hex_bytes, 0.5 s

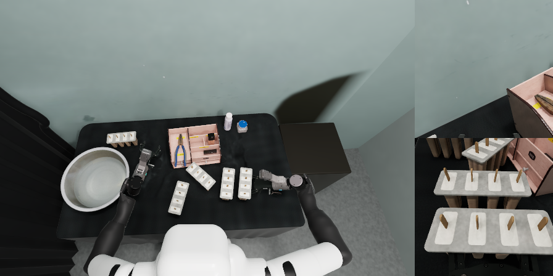R 211 1165 340, -84 53 12, 14 -1 99, 72. L -302 1085 534, 15 24 96, 93 29 -22, 72. Camera 1227, 0 88 47, 100 0 0

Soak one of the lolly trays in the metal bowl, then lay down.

86681053E7EE7F380A00073C56179790E50C61B000
